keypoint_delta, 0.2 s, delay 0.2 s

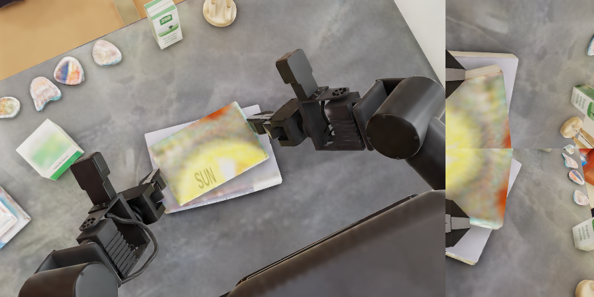R 65 856 210, -64 75 16, 64 41 66, 0. L -125 854 102, 23 77 60, 87 -44 22, 0. Camera 919, 0 98 18, 100 0 0

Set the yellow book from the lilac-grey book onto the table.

R509495487495496503495497502 L520495512514496498514497500
